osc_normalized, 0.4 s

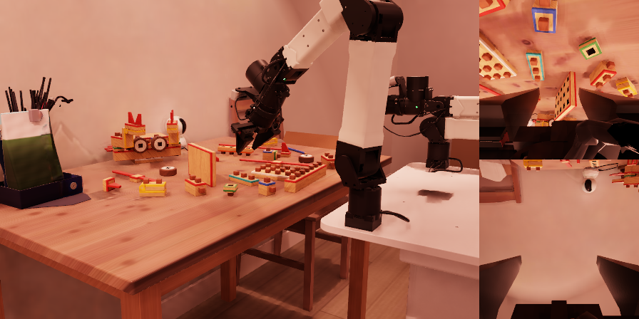R 246 -309 190, 100 -2 -5, 3 100 3, 88. L 352 185 117, 55 -15 -82, 20 98 -5, 55. Camera -296 1139 334, 56 -80 -21, -82 -58 0

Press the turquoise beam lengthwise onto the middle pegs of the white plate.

[0.000, 0.000, 0.000, 0.000, 0.000, 0.000, -1.00, 0.178, -0.200, -0.132, 0.103, 0.406, -0.049, -0.23]
